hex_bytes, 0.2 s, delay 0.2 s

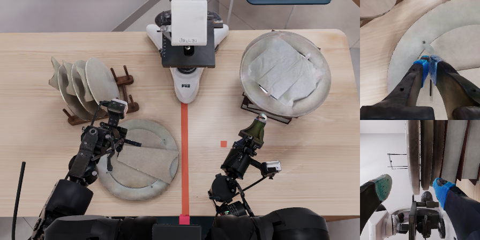R 193 834 296, 50 -1 86, 0 100 1, 51. L -183 956 299, 11 93 34, 96 -1 -28, 0. Camera 998, -1 94 34, 100 1 0

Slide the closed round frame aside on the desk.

80080080080080080072B8008677DD7BB7EC892DA2
